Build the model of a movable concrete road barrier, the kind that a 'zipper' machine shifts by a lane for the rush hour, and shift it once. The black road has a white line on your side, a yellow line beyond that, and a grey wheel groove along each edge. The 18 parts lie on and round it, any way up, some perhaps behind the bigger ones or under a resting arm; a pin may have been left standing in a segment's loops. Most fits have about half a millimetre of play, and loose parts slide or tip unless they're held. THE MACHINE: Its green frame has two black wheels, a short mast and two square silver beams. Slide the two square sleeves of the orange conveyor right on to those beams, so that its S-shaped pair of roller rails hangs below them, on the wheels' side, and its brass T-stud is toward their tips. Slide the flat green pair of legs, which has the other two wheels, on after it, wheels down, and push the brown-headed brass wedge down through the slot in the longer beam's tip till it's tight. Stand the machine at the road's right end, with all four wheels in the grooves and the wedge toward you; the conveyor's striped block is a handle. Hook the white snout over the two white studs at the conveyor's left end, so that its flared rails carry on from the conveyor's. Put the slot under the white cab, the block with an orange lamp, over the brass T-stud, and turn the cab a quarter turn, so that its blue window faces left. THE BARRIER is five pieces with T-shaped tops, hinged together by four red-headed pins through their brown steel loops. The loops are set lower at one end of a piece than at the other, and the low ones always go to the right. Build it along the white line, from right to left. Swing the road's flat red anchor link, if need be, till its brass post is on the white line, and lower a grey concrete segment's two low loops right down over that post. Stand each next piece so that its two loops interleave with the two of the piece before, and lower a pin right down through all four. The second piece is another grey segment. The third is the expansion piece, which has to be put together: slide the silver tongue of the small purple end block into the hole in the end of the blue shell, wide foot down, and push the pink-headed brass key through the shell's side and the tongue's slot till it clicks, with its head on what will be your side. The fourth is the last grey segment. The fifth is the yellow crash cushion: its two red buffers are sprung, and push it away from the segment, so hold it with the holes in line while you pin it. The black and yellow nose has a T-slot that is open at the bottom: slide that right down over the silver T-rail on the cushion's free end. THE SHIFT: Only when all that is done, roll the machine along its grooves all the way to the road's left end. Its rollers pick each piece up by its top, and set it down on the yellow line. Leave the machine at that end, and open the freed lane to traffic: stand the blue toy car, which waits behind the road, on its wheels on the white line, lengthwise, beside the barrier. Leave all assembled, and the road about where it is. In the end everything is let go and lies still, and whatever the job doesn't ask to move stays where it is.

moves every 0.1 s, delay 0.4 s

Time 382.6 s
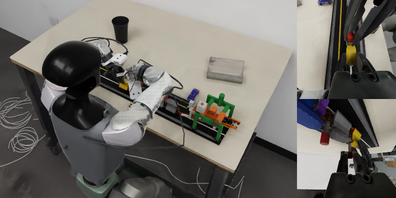C547 R480713478478571567405499469010e509657412 L478721478556577468447504416022e425677455

hold
R500502499
R500505499
R501507499
R500508500
R500508500
R500508500
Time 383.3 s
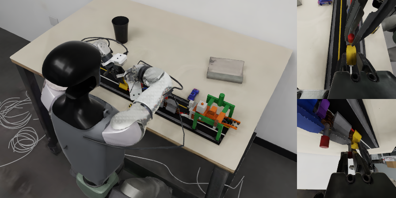C547 R481714478478571567405500470010e509658412 L478721478556577468446504416022e425677455

R500505500
R500503500
R500502499
hold
hold
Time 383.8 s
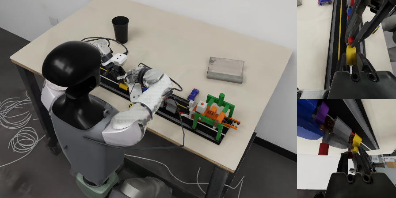C547 R481717478478572566405499469010e509660412 L478721478556577468446504416022e425677455

hold
R500501500500500500514
R500501500500500500512
R501500500500500500509
hold
hold
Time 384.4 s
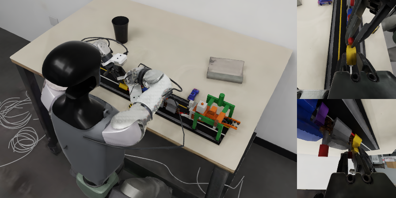C547 R481717478478572566405499469011e509660412 L478721478556577468446504416022e425677455

hold
R503486495497501501500
R505473489494502502500
R503476484488507503521
R500487484485512503521
R499498482482515502512
R500499484483517501500
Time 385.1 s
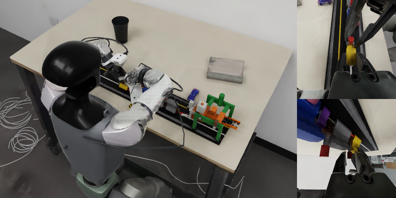C547 R482714476478574563405498469020e509658412 L478721478556577468446504416022e425677455

R501500483483518501500 L499499500
R501501483483519502500 L499499499
R502502482484519502500 L499499500500500500514
R501503482485519502500 L498499500500500500512
R501505481485520502500 L498499500500500500510
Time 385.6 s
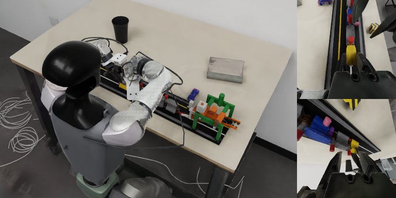C547 R483713468489588546401493490040e508652412 L478721478556577468446504416022e425677455

R501508480485520503500 L499498500
R502512478485522503500 L495486502
R502514477486522502500 L490475504
R500516477488521501500 L479475498501496502509
R500517478490520500500 L473481488500492504509
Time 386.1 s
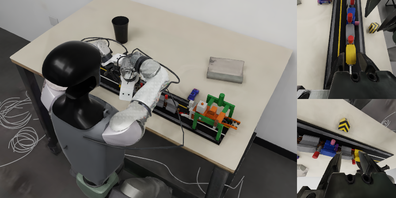C547 R484716459498597526402493519040e506653413 L477721478556577469447504415033e423676455

R500514482492517499500 L475487484500491505505
R501508490495511500500 L477493479499492506500
R501502496498505500500e503505499 L477496481499491506500
L475496483500491505500
R499498501 L484497486500494503500
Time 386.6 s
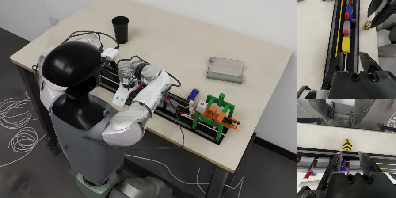C547 R484724449502600509411497546040e507656413 L466714478553581475454503411041e413670453

R500497503 L487498488500495503500
R500497502 L489498490500495503500
R500498502 L488498491500495504500
L491498493500496503500
L493499494500496502500
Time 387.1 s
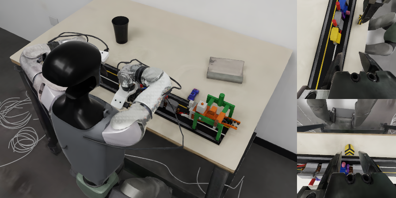C547 R485725448502600507413499549040e508658413 L456713472548586482464501407041e402664448

L494498495500496501500
L494498496500497502500
L493499496500497502500
L494499496500497501500
L497498498
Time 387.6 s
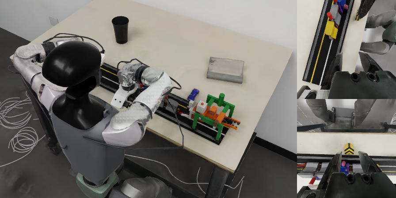C547 R485724448502600507413498550040e508658412 L452712469545588486470500404041e398661445

hold
hold
hold
R500505500
R501510500
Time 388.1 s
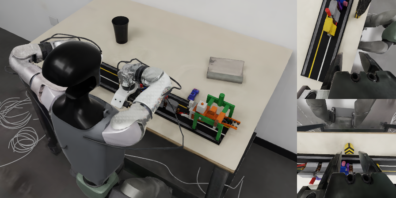C547 R485724448502600507413498550040e508658413 L449712468543589488473500404041e397660443

R501512500500501500500
R502512500
R501511500
R501511499
R502511499
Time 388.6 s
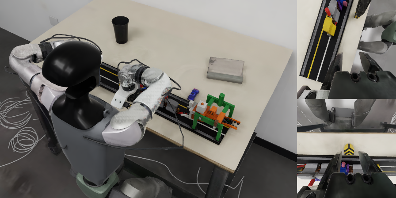C547 R485726448502600507414498550040e508659413 L449712468544589487473499404041e397660443

R502510499
R501507499
R501504499
R501503498
R500503498
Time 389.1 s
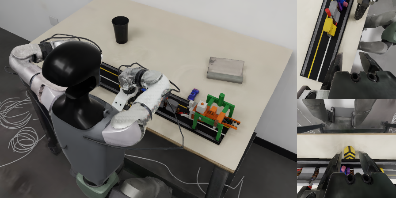C547 R485730449502600508414498551040e507661413 L450712468544589488473500404041e397660443

R500503498499500499460
R500503498499499499460
R500502498499500500474
R501502499500500500476
R501502499500500500476
